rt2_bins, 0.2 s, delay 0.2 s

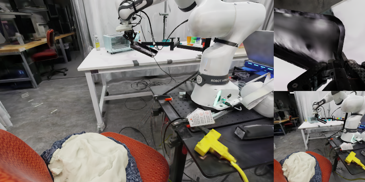R 750 227 220, 23 -25 -94, 52 85 -10, 8. Camera -476 411 408, 87 -14 -48, -19 -98 -5

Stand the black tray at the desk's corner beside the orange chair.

0 89 148 118 123 131 140 255
